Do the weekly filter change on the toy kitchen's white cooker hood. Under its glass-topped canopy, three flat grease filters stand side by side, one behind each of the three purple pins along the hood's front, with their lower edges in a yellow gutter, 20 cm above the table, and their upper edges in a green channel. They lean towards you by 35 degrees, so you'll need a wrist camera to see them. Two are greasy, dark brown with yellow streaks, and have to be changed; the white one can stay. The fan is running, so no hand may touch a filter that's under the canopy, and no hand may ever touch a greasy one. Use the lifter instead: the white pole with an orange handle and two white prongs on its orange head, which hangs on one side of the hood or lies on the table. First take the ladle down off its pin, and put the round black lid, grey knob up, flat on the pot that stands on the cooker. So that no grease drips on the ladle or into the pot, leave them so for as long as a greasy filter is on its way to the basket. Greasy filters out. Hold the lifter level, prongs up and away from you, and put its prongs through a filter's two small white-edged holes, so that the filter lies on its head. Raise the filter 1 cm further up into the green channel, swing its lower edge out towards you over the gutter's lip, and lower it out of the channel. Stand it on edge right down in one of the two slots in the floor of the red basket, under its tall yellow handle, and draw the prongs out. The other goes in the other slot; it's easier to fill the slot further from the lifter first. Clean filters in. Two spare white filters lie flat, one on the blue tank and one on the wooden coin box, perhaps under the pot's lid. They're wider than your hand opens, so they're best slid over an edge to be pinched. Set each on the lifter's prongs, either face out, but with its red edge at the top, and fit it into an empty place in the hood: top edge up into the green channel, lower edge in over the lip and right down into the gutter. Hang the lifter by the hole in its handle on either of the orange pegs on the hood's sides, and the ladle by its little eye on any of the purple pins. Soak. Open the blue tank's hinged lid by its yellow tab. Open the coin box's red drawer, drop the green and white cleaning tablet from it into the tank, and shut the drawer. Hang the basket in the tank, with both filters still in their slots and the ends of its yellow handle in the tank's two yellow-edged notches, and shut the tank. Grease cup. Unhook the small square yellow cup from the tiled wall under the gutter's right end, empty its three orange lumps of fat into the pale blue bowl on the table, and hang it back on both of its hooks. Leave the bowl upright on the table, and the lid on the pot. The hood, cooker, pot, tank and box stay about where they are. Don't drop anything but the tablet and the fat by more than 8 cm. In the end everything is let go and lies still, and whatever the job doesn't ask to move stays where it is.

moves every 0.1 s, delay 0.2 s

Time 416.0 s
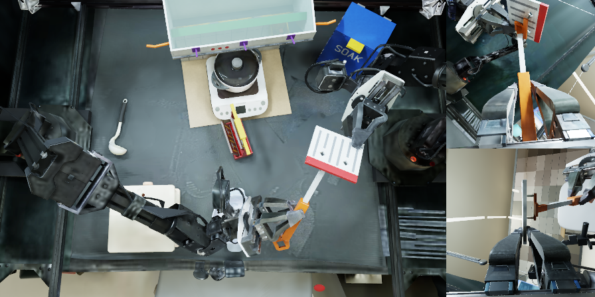C579 R555632277447466423487594468005 L539653254584455530478421443017

R499497501501502502497
R499497501501502502497
R498497502501502503497
R498498502501502503497
R498497502501502503497
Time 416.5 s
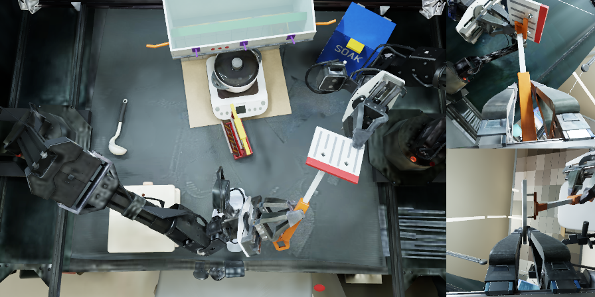C579 R555632277447467422488594468005 L539653254584455530478421443017

R498498502501502503497
R498497502501502503497
R498498502501502503497
R498498502501502503497
R498498502501502503497
R498497502501502503497
R498497502501502503497
R498498502501502503497
R498497502501502503497
R498497502501502503497
R498497502501502503497
R498497502501502503497
R498497502501502503497
R498497502501502503497
R498497502501502503497
R498497502501502503497
R498497502501502503497
R498497502501502503497
R498497502501502503497
R498497502501502503497
R497500502501502503497
R497502501501502504497
R498504500501501504497
R499505498500501503497
R499505498
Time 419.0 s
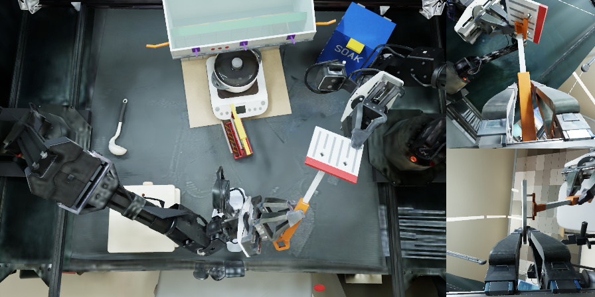C579 R555633277447466422487594469005 L539653254584455530478421443017

R499505498
R499505498
R499506497
R499504498
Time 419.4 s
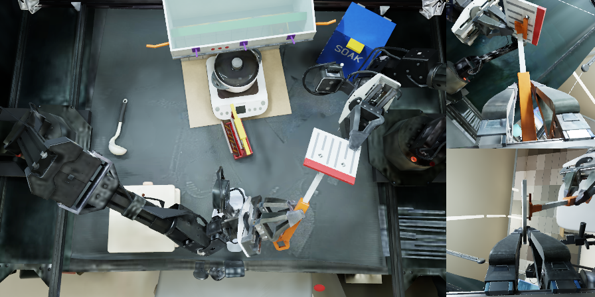C579 R554635277447466422486594468005 L539653254584455531478421443017

R499503499
R500501499
R500499500
R499497501501501502497
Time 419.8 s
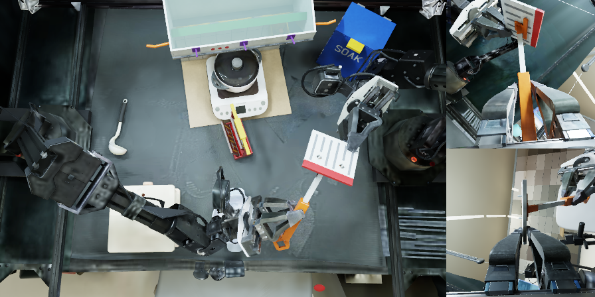C579 R554636276447466422487594468005 L539653254584455531478421443017

R499498501
R499498501
R499498501501501503497
R499497501501502503497
R499498501501501503497
R499498501501501503497
R500498501501501503497
R499498501501502503497
R499498501501502503497
R500498500501502503497
R499498500502501503497
R500498500501502503497
R499498501501502502497
R499497500501501503497
R500498500501502503497
R499498501501502503497
R499498501501502503497
R499498501501502503497
R499498501501502503497
R499498501501502503497
R499498501501502503497
R499498501
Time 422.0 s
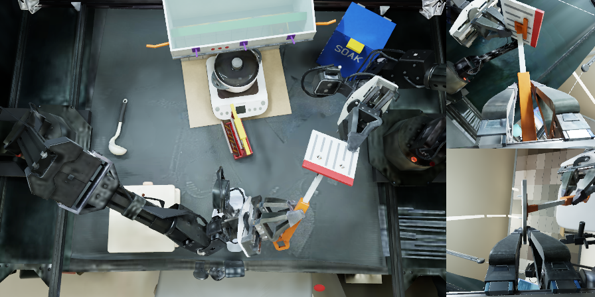C579 R554636276448466422486594468005 L539653254584455531478421443017

R499498501
hold
hold
hold
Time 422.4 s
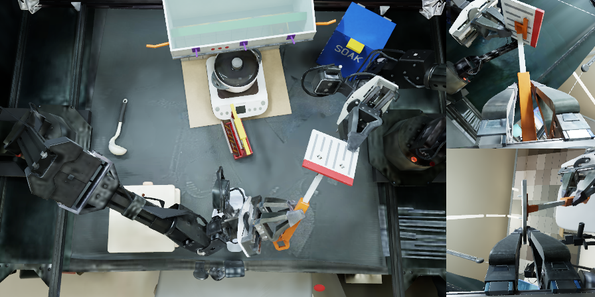C579 R554636276448466422486594468005 L539653254584455531478421443017

R500499500501501501521
R500499500501501501521
R499499501500500500515
hold
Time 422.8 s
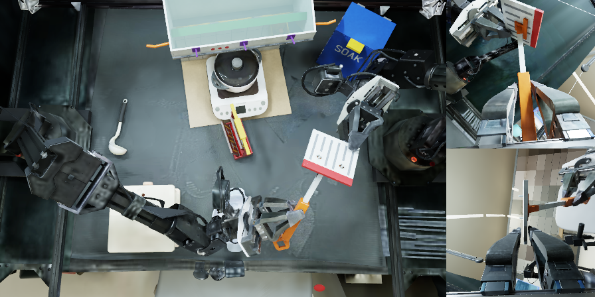C579 R555635276448466422485594469023 L539653254584455531478421443017

hold
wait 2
R505505509
R511509518500501500500
R514511526501502501500
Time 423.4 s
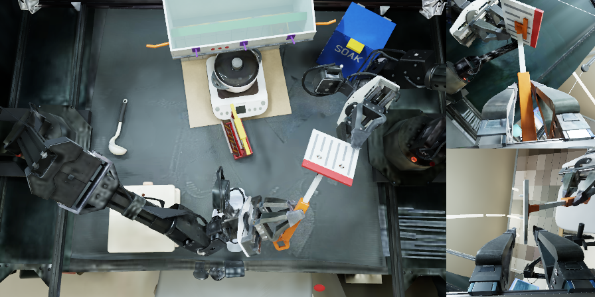C579 R555636277448466422485594468024 L539653254584455531478421443017

R515510527503501502500
R513510518508498502507
R512510509513496503507
R510513502523494506508
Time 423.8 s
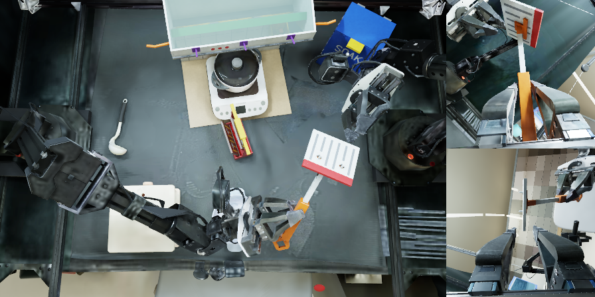C579 R560639285448468421483595472027 L539653254584455531478421443017

R509515500529493508505
R509517502533493508507 L491500509495498501490
R509517505533493508505 L483500516489497503490
R508517511533493508507 L473501534482492505490
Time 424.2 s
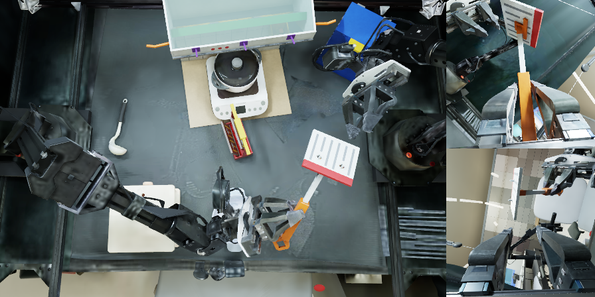C579 R563644286457490410476597500037 L539654255584456532479420444017

R507517515533493508505 L467500545477489506490
R507517521533493507507 L462505551476487508490
R507516525534494507505 L459508553476486508490
R507515531534494506508 L455509551476486507490
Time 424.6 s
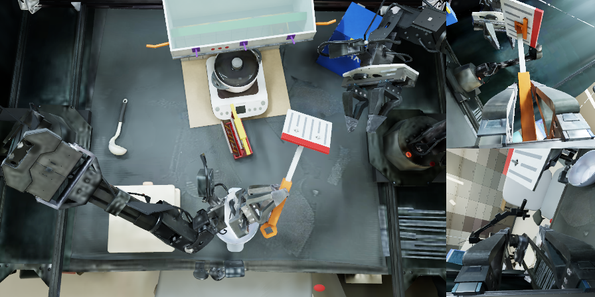C579 R566650290465522409465587534045 L529655269582472550490407464017

R508515534534493506506 L452511549477486507490
R508513539534493505506 L450512549478486506490
R509512543535492505500 L449513548479485505490
R509510547534491504500 L449513547480485504490
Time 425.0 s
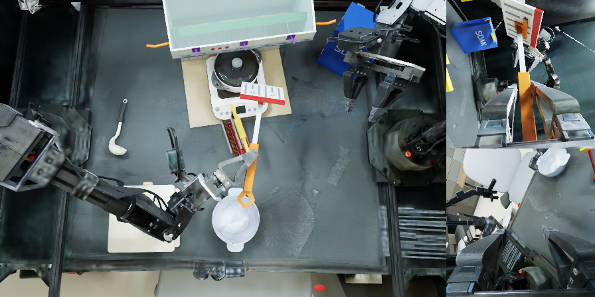C579 R569656301470555422455564562054 L513658286573495568501400491017

R509508549534490503500 L449513545481485504490
R509507550532488502500 L459511543486488503490
R508506551532485501500 L470510540491492502490
R508504552531483500500 L481508540497496502490
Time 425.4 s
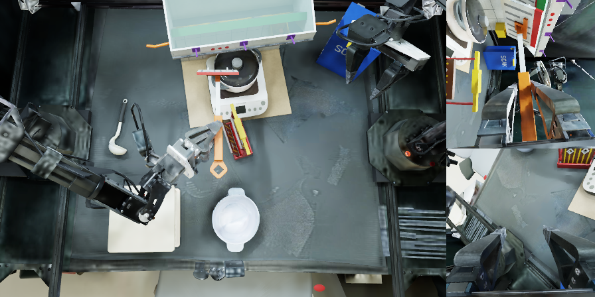C579 R572660317477580445443534574055 L496660301561513578503401514017

R508502553530482499500 L487506540
R507500553528480498500 L490505537
R507497554528479497500 L492505534
R507503545522481495500 L495505521
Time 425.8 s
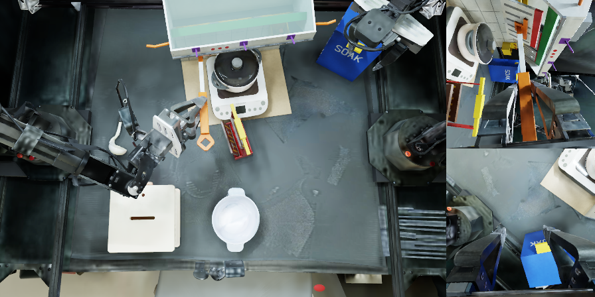C579 R576661335486595473426509567055 L491661314558517580503402518017

R507510536518484494500 L497505510
R504518520511490496500 L498505503
R501523509505495498500 L499506501
R500518502 L499506501
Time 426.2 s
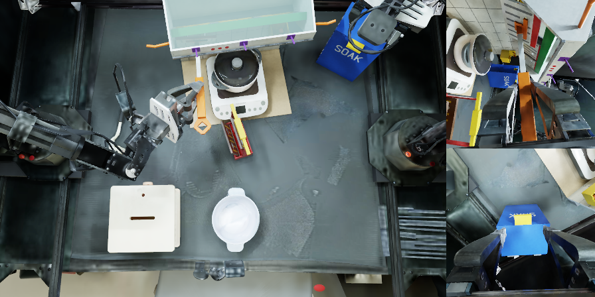C579 R578663348495600493414499552055 L490660319558516580503402518017

R500510501 L499506501
R501503500501501500500 L499504499
R502501500 L499505498
L499505498
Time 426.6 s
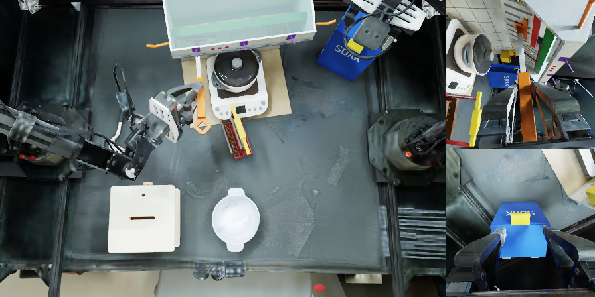C579 R578667349496600494414499551055 L490660319558516580503402518017

L499505498
L499504499
R502501500 L499505499
L499505499
L499505499
L500504499
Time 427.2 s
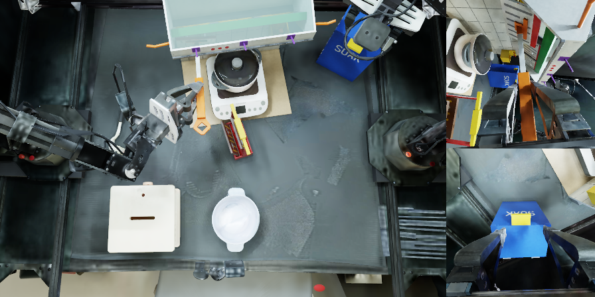C579 R579668349496600494414499551055 L489660318558516580503402518017

L499505500
L500505499
L499505500
L500505500
L500504500
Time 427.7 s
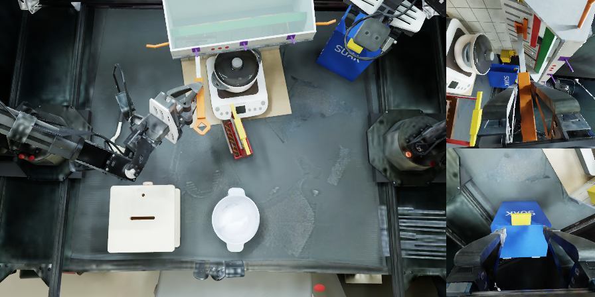C579 R579668349496600495414499551055 L489660318558516580503402518017

L500505499
L499505500
L500505499
L500505499
L500504499
L500505499
L499505500
L500505500
L499505500
L500505499
L500504499
L499505500
L499505500
L500501503498500501490
L501497506496500501490
L501497508496500502490
L501498510497499502490
L498500508498499502490
L497501507
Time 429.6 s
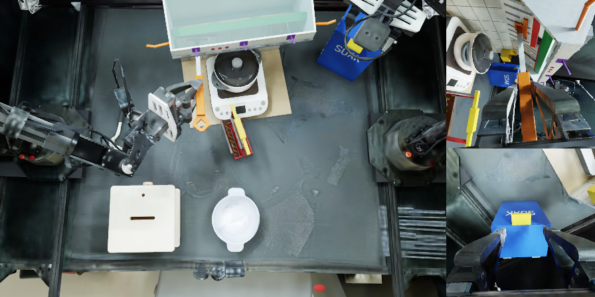C579 R579668349496600495414499551055 L489659320558520578503403523017

L495503503
L494506499
L497506501500497501490
L502505502500496500490
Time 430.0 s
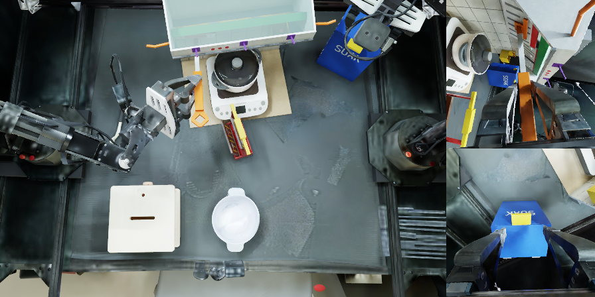C579 R579668349496600495414499551055 L488657321558521579503403524017

L505504504500496499490
L506503506501495499490
L506503506501495499490
L506503506501495499490
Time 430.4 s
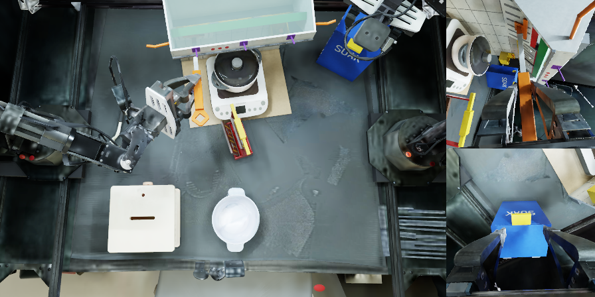C579 R579668349496600495414499551055 L489657321556520580500403525017

L505504504501497500490
L503504503
L500505501501500502490
L499504499
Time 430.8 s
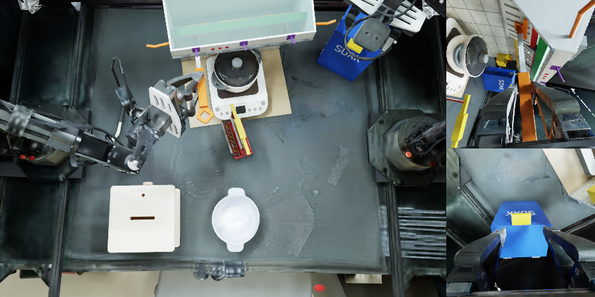C579 R579668349496600495414499551055 L490656322554519582497403524017

L499505498
L498505500
L499505500
L499505500
L499505500
L499505499
L499506500
L499505500
L499505500
L500504499
L500504499
L500505499
L500504499
L500505499
L500504499
L500504499
L500506499
L500505499
L500504499
L500505499
L500505500
L500505500
L500505499
L499505499
L500504499
L502502495502501502490
L504500491503501503490
L505498489504500503490
L505495488505500502490
L505495488505500501490
L505494489506500501490
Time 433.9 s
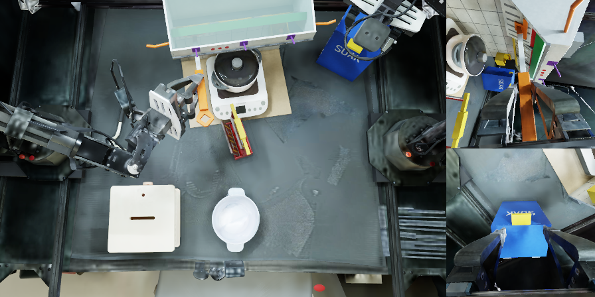C579 R579668349496600495414499551055 L490655320553517583499402521017

L504497492505501502490
L503500495503501502490
L501507498506501502490
L500513500510500503490
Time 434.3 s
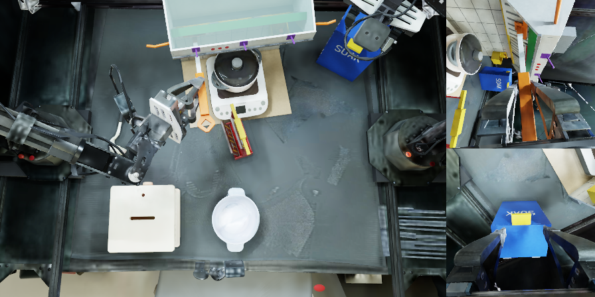C579 R579668349496600495414499551055 L491653318553514584499402517017

L499516504514500503490
L498516507514499504490
L499513506512499503490
L499511506509499503490
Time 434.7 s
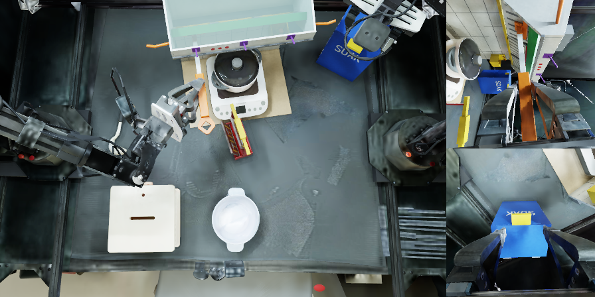C579 R579668349496600495414499551055 L490656318553505585501400505017

L499510507506500502490
L500509506503500502490
L499510507
L499511507
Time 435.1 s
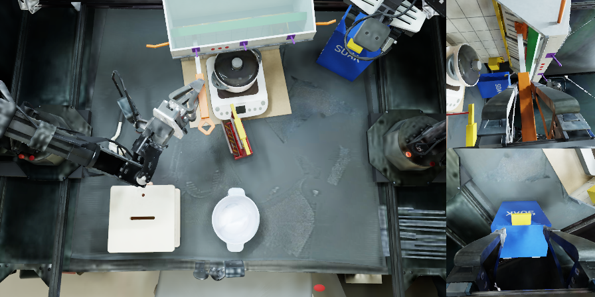C579 R579668349496600495414499551055 L490657320553499585502400498017

L499512506499499502490
L498513506
L498513506
L498510505
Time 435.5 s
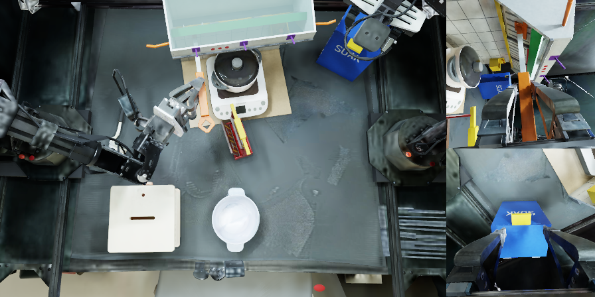C579 R579668349496600495414499551055 L490659321553500585501400500017

L499508504
L499505501500500501490
L500502499
L499502499
L499502500
L500502499
L500503499
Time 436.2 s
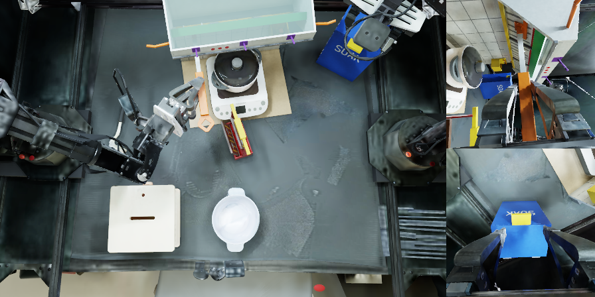C579 R579668349496600495414499551055 L490659321553501585501400500017

L499502500
L500503499
L500503499
L500502499
L500502500
L500502499
L500503499
L500503499
L500502500
L500502500
L500502500
L500502499
L500502500
L500502500
L500502500
L500502499
L500502500
L500502500
L500502500
L500502500
L500502500
L499504497
L498507495501501501490
L501507491
L503507490500501500490
L503507488
L503508488
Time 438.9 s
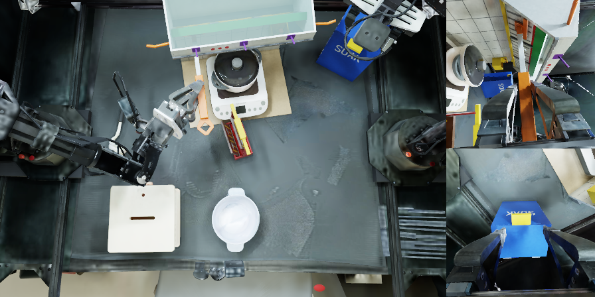C579 R579668349496600495414499551055 L490661319554501584503400499017

L503507484
L503507482
L504506473
L504506466
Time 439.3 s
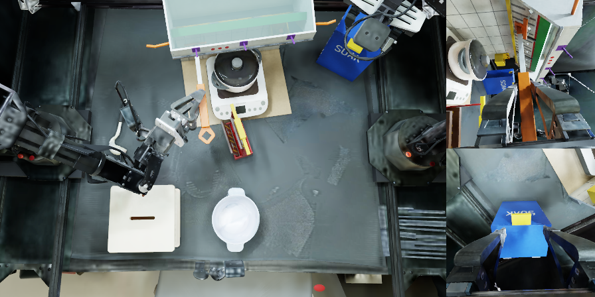C579 R579668349496600494414499551055 L491663314554501584503400499017

L495500476490495492490
L484497490481491486490
L475498508476487482490
L470499518475484481490
